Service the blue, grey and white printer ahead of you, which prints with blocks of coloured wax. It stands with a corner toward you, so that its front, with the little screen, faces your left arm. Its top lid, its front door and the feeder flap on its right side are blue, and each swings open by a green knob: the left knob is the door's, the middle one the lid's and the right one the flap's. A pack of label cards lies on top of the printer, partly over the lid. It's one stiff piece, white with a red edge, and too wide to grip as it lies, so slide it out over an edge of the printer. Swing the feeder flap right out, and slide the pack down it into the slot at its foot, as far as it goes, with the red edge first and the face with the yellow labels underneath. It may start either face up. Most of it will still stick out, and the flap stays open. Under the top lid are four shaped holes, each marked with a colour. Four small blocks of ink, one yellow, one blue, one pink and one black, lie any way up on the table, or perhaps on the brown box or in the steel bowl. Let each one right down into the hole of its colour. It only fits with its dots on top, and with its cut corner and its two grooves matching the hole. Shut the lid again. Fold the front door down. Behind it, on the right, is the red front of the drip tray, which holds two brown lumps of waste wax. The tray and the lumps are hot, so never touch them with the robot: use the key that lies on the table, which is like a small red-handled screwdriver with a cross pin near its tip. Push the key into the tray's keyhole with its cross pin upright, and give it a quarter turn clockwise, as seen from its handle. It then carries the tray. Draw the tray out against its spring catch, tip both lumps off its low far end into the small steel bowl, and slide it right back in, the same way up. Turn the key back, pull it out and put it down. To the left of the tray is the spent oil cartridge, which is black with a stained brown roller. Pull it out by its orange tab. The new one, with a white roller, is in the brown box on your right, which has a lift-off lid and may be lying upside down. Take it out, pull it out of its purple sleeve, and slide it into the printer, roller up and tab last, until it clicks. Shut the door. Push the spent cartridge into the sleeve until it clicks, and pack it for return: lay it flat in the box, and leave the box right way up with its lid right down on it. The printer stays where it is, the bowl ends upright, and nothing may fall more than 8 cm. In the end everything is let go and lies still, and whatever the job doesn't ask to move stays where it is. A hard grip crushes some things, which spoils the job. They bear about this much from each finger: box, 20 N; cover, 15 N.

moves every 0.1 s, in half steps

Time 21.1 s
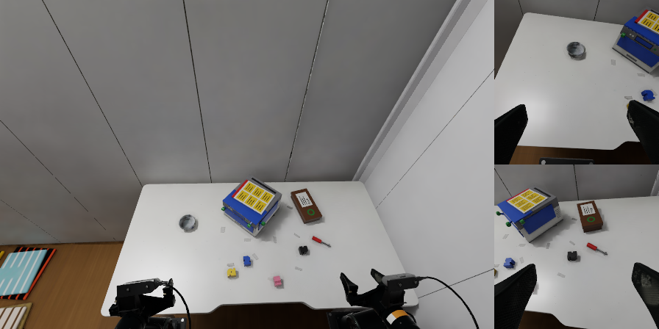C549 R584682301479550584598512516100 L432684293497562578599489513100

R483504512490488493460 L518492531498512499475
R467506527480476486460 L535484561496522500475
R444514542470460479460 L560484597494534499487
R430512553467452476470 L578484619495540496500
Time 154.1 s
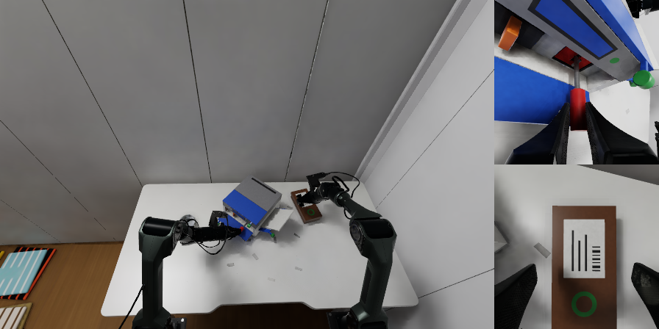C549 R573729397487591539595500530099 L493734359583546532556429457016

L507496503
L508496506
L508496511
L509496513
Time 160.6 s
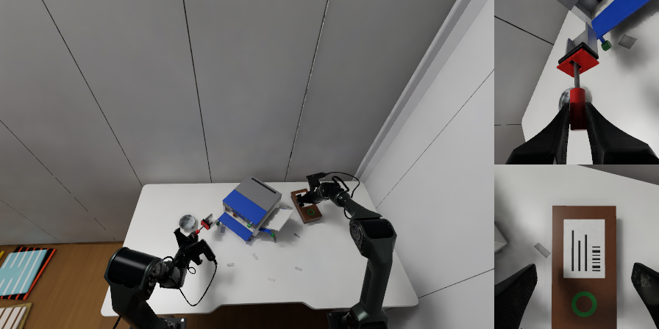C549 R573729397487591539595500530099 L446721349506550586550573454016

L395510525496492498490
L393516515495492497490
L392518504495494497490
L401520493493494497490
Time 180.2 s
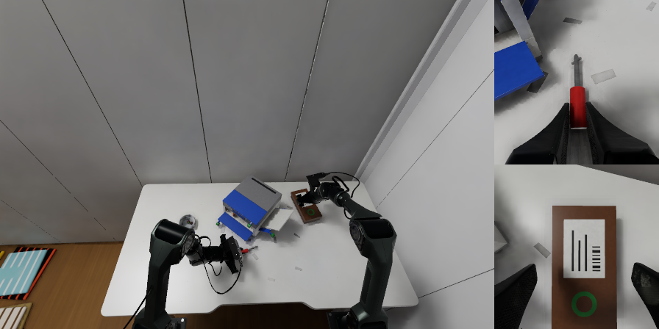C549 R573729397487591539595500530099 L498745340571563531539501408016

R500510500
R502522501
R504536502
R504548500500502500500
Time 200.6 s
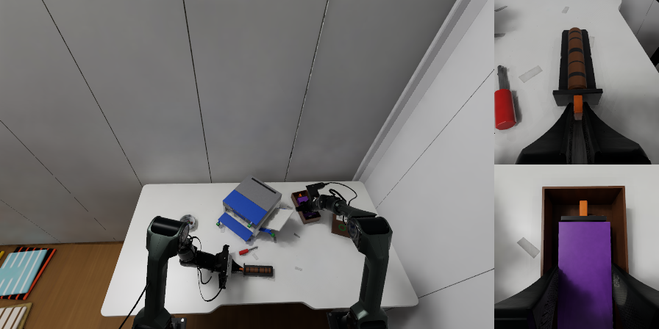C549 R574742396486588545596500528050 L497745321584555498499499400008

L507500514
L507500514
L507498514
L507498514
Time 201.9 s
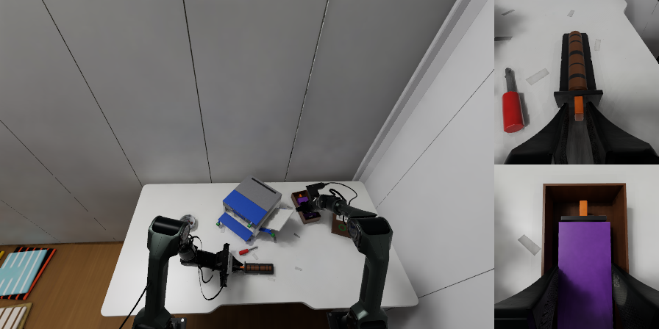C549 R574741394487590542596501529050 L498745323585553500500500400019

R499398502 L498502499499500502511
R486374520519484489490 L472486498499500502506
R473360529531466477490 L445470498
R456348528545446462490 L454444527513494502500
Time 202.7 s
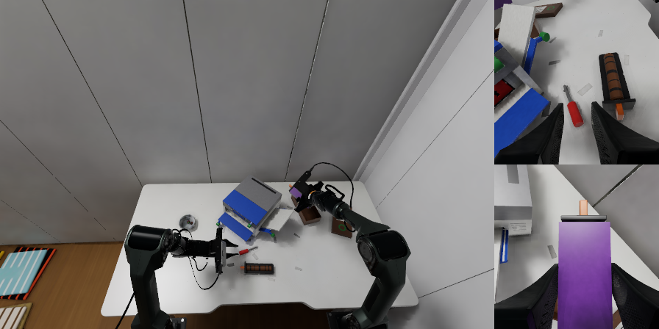C549 R561712392487577562562457565050 L493725337586548520508526404027

R395408479567420468490 L509388624578486500500
R379418471564416473490 L519390631582488504500
R366420465562414477490 L525392634582488508500
R370426456558420481490 L531408626571488514500
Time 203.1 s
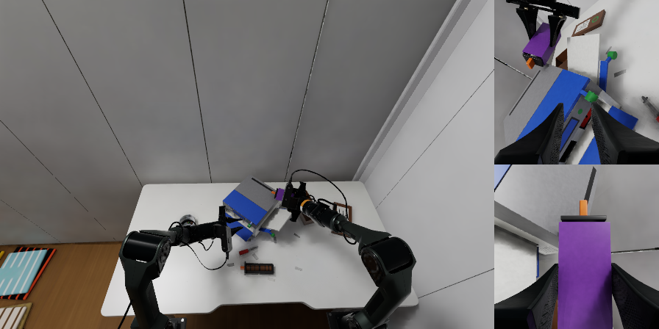C549 R542707386466562571518431570050 L497708358584533544512567426027

R378432448552426485490 L533422616558486517500
R404438454541442493490 L530444590541488515500
R426440460532454498490 L525460568528488511500
R455444478522474504490 L512484539514492509500
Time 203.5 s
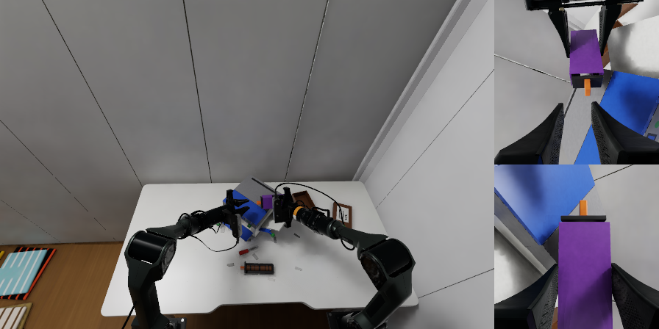C549 R528705378448555566490420559050 L503698372579526555510583446027

R475448492516486508490 L501498521505494504500
R486450502512496508490 L496504509
R491452505511498510490 L495504506
R491452505511498510490 L495502506
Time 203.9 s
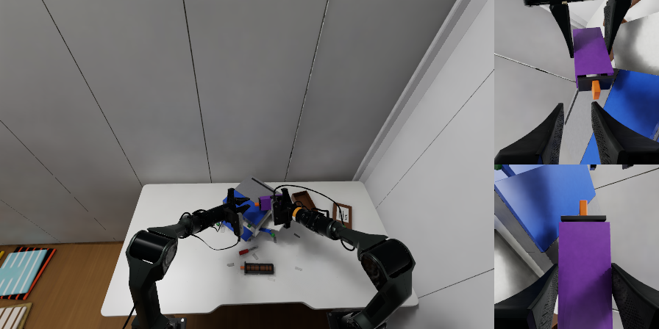C549 R526704377446553565488419557050 L503698373579526556509584447027

R491452505509500509490 L496504505
R493460505507500508490 L496502505
R496474505506500505490 L498502504
R496482505
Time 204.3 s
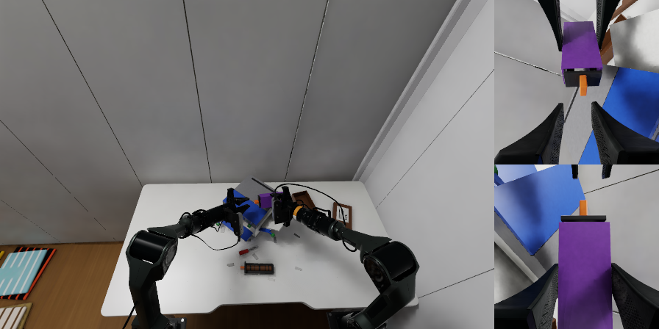C549 R526700377444550567490416554050 L503698373578527557510584447027

R498488504
R498494504
R498496504
hold
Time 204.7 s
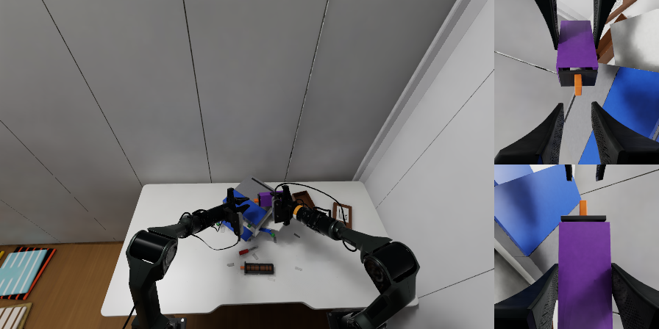C549 R525698377444549567491416553050 L503698373578527557510584447027

hold
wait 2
L513500504
L524502509502502501500
L534504512
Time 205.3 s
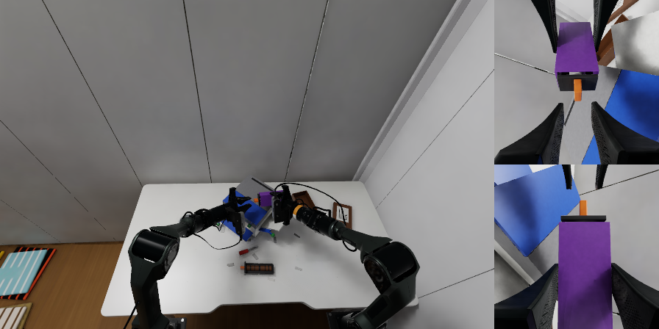C549 R525698377444548567490416553050 L505698374578527557509584447027

L536504513
L531504510500502500500
L523502509
L512502503500502500492
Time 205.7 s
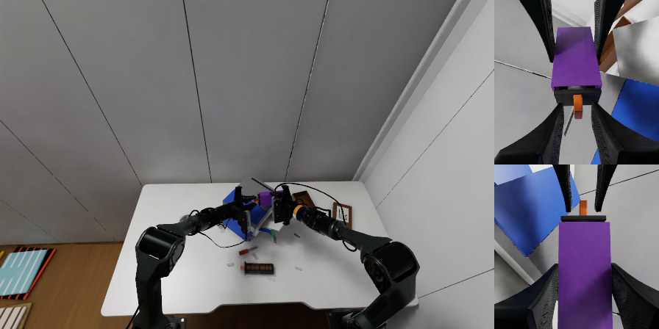C549 R525698377444548567490416553050 L510699376579527556508585448026

L506502501500500500492
hold
hold
hold
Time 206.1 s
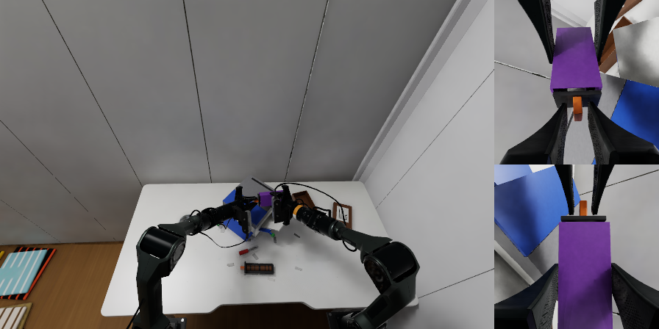C549 R525698377444548567491416553050 L511699376578527556508585448020

hold
L500500500500500500494
L500500500500500500494
hold
hold
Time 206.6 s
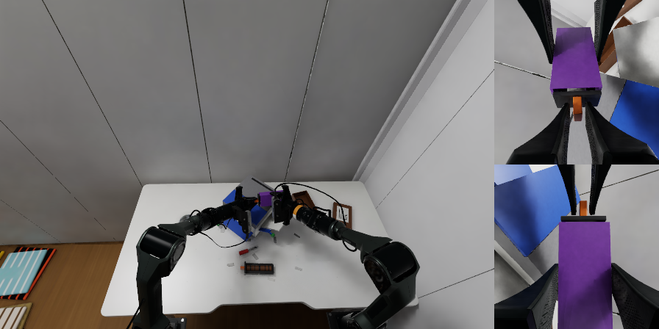C549 R525698377444548567491416553050 L511699376578527556508585448015

hold
hold
L500500500500500500485
L500500500500500500485
L500500500500500500493
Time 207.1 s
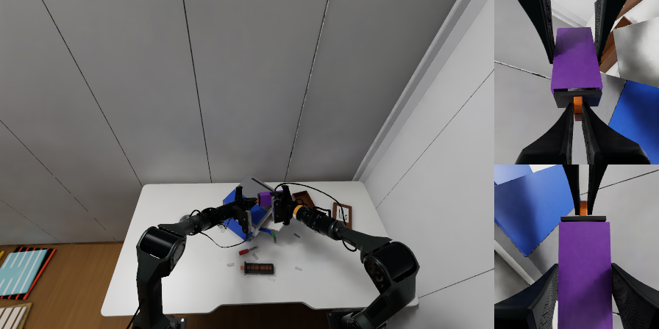C549 R525698377444548567490416553050 L511699376578527556508585448008

L500500500500500500493
L500500500500500500493
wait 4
R504502500 L496500500
R508500502 L490502502
R513502502 L483504503
R513502500 L479506503
R520502501 L471506501
R526502501 L464508501
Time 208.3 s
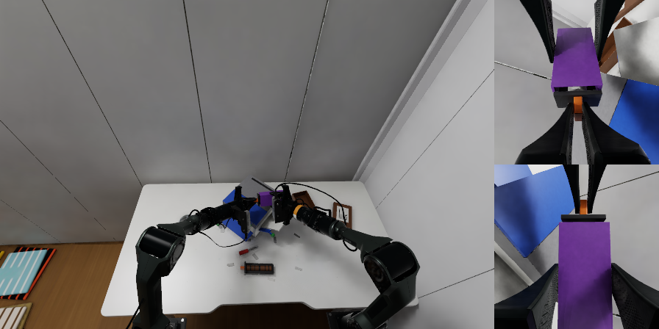C549 R525698377442548566491415552050 L510699376579526555508585448008

R534504503 L456508499
R546506506 L448510497
R557508510498506495490 L442510497
R570510516497510492490 L436510496496496503493
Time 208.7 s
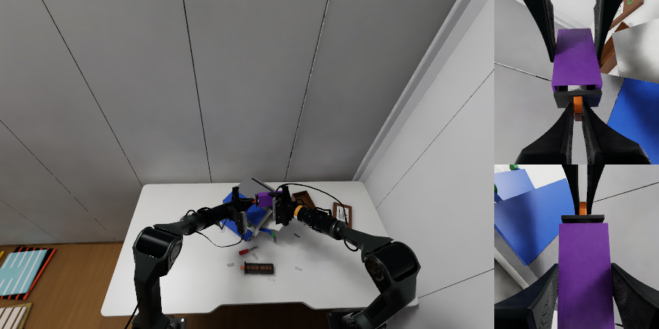C549 R525697376438546564491415552050 L506698375581524554509585449008

R584514520498514490490 L430512498496494505493
R569510513497510492490 L442510492496496505493
R558508508498508495490 L450506489
R554506508497508496490 L452504490
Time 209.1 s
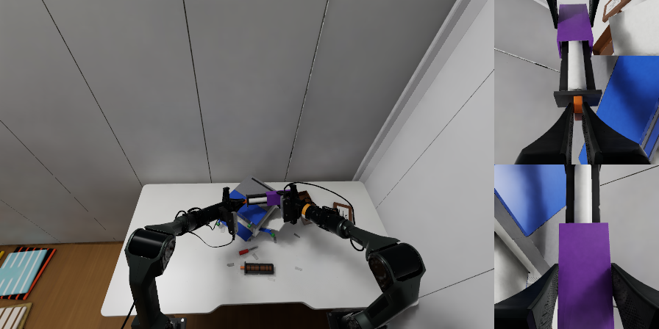C549 R533698379442548566490415553050 L498699375579526556509585448008

R550504506497506496490 L454502489
R543502503 L459498489
R528500498 L477496489
R515502496 L489488490
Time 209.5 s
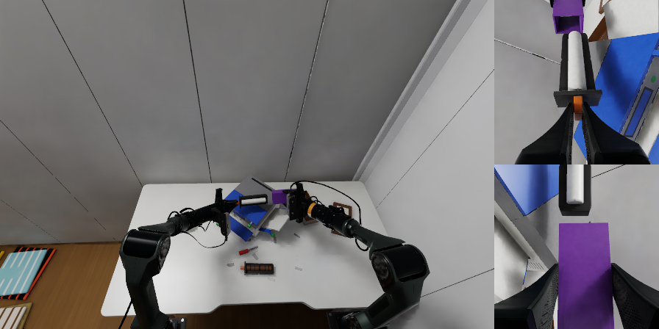C549 R539698380443548567491416553050 L491702375577529556508584447008

R508504493 L499484493
R507504495 L502484492503504495493
R507504495 L502484492
R507504495 L502486492
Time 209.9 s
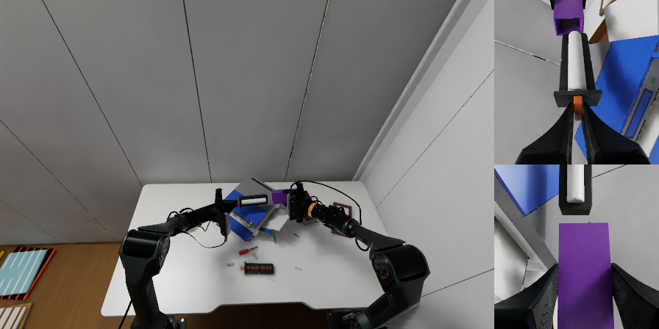C549 R539698380443548567491416553050 L491701374578528556508584447008

R507506495 L501488494
R506506496 L499494497
R504504497
hold
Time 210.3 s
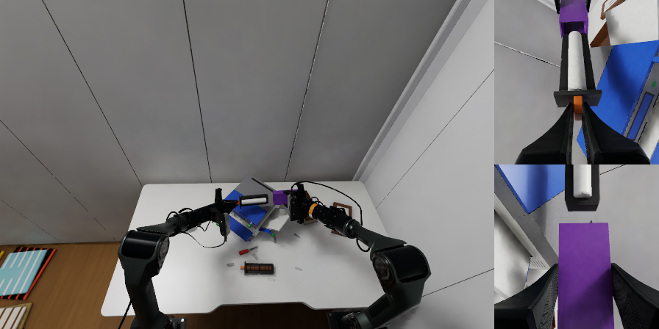C549 R540698379444549567490416553050 L491700373579526555508585447008

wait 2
L473516469474488485493
L443532437448476470493
L426542414431466458493
L424540408428460452493
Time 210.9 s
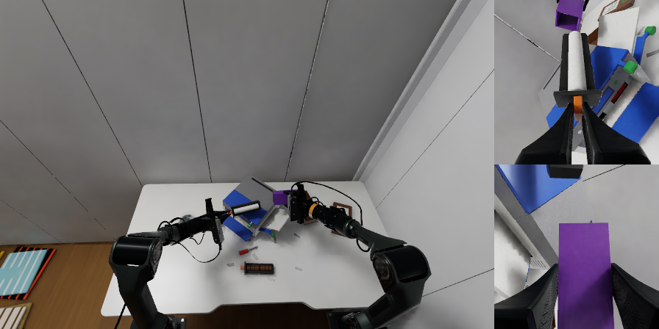C549 R540698379444549567490416553050 L482705362576531557528564428008

L422536407433454450493
L421536407435450451493
L422550418437444456493
L422562427437440461493
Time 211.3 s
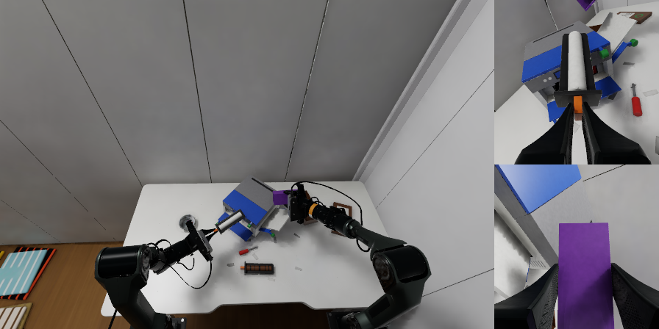C549 R540698379444549567490416553050 L469712346566536566562522425008

L437600474442446481493
L453632515445456500493
L482608538463474507493
L503572539479486508493
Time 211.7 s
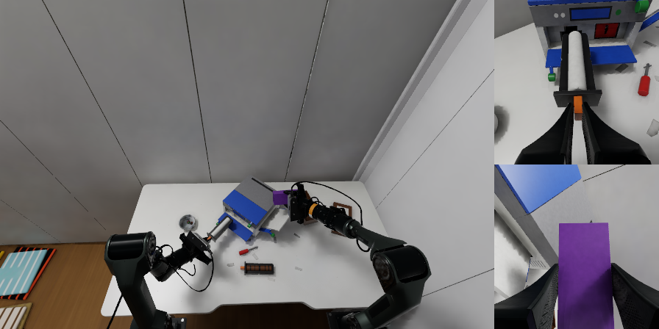C549 R540698379444549567490416553050 L462729347552552568579501438008

L520536541494496504493
L528522542
L526518534
L518518527
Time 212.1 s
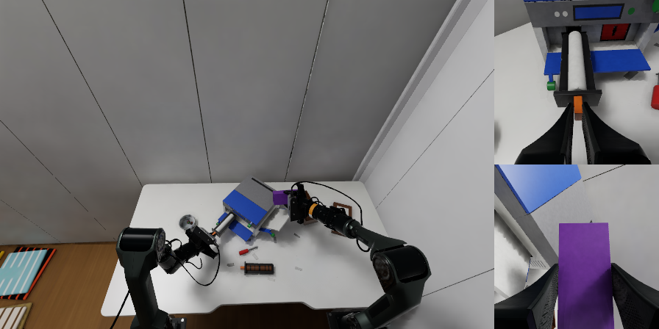C549 R540698379444549567490416553050 L467731353552552568579501439008

L511516514
L504514506
L501512503
L502512501
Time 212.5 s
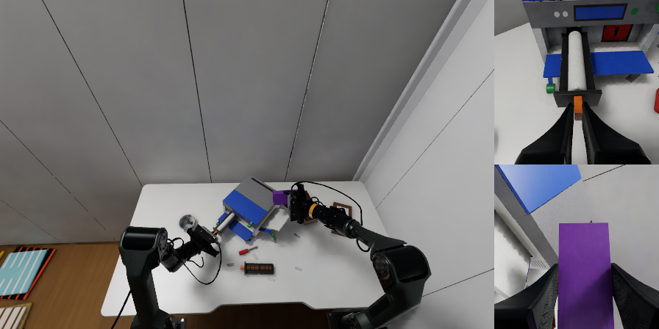C549 R540698379444549567490416553050 L467732354551553568579501439008

L502512501
L502510501
L499508502
L499504502
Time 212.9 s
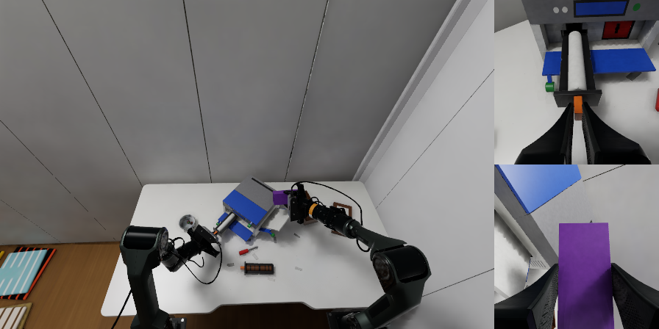C549 R540698379444549567490416553050 L467733354551554567579501439008

hold
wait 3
L503500504
L505502507
L506502510
